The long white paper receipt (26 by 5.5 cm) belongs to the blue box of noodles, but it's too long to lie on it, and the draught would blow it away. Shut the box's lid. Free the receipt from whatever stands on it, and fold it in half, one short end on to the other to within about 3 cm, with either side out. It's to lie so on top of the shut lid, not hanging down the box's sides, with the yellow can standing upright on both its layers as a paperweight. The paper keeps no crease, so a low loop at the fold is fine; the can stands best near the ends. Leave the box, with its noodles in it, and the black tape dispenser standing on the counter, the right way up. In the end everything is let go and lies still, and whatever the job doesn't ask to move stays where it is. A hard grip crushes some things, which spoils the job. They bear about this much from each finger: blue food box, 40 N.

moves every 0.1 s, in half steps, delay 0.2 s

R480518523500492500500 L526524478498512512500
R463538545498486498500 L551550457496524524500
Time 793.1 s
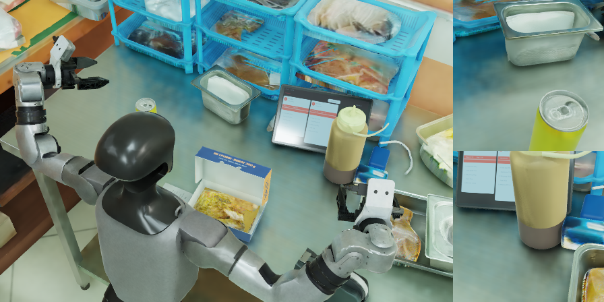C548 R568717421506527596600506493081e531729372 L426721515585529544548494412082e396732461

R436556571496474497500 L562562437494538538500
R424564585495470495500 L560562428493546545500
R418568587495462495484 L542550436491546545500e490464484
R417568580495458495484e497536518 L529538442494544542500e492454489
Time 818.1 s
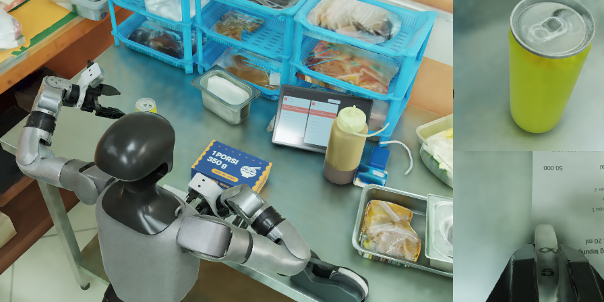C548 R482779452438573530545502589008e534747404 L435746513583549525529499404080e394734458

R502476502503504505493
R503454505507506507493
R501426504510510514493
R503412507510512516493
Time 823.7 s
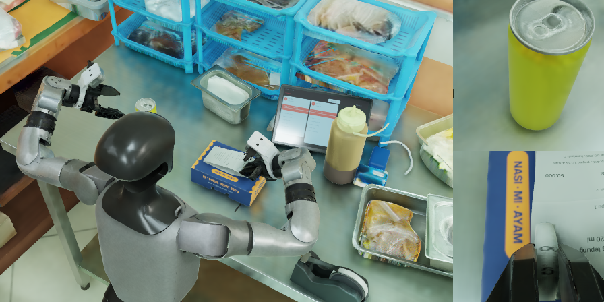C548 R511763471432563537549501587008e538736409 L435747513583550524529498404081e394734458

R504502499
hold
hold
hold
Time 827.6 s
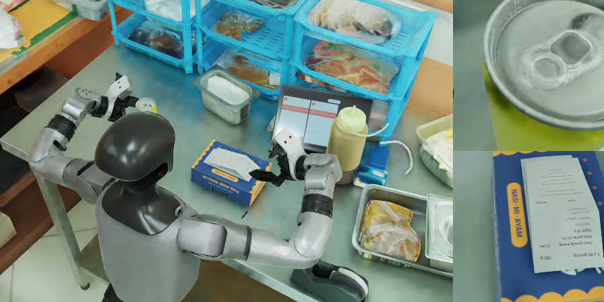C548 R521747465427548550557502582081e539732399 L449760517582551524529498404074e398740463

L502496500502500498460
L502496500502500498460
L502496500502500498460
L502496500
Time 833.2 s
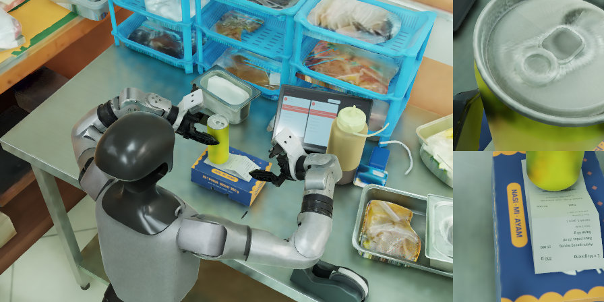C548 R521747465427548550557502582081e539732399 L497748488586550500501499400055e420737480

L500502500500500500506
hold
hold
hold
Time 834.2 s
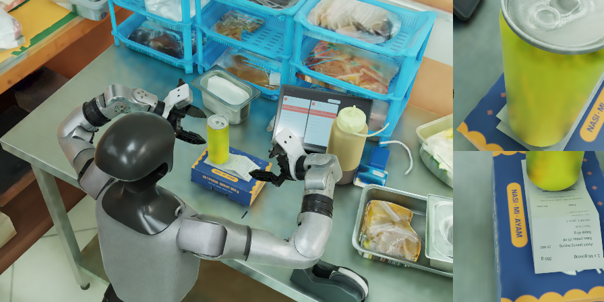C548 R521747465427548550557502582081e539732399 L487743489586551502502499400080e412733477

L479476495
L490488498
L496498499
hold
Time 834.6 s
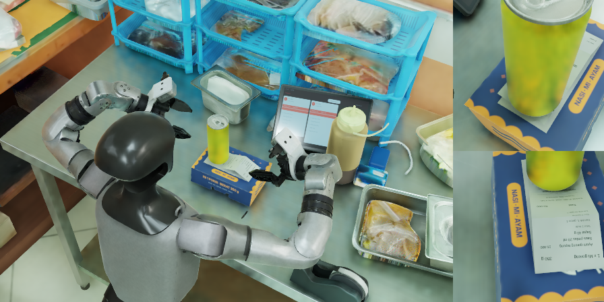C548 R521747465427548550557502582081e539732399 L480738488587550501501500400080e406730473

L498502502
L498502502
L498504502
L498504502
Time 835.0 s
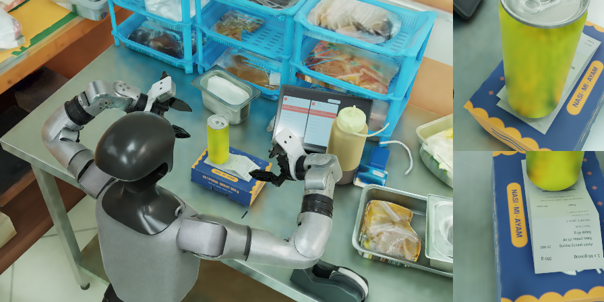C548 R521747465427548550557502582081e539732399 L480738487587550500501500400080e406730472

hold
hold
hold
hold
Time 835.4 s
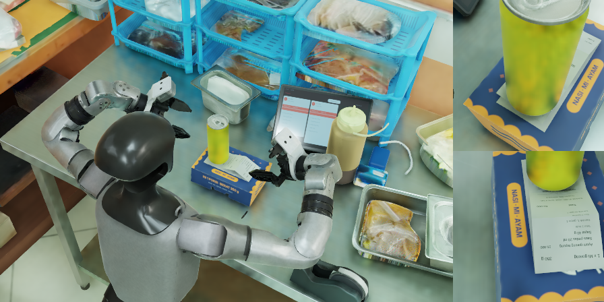C548 R521747465427548550557502582081e539732399 L480738488587550500501499400080e406730472

hold
hold
hold
hold
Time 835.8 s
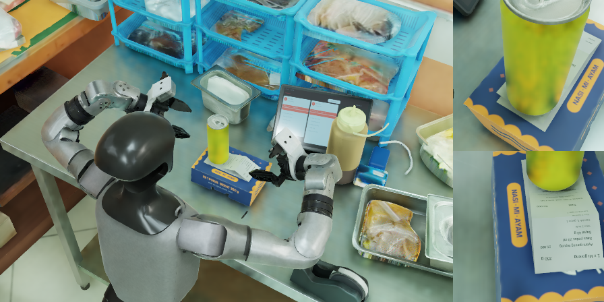C548 R521747465427548550557502582081e539732399 L480738488587550500501499400080e406730472

hold
hold
hold
hold
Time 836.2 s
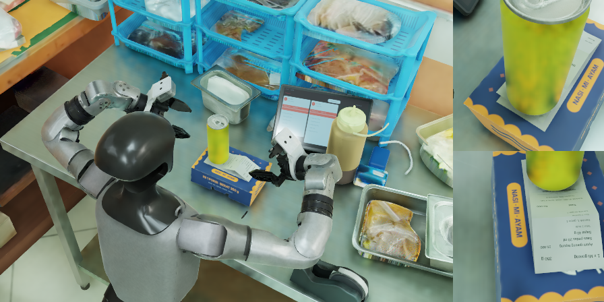C548 R521747465427548550557502582081e539732399 L480738488587550500501499400080e406730472

hold
hold
hold
hold
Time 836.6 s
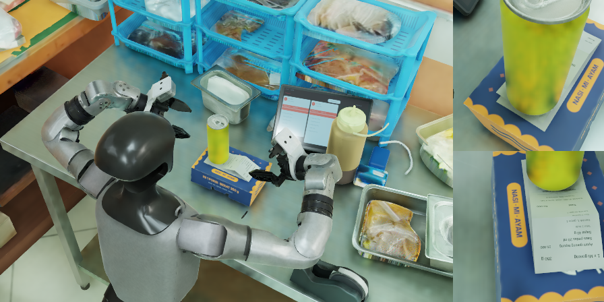C548 R521747465427548550557502582081e539732399 L480738488587550500501499400080e406730472

done
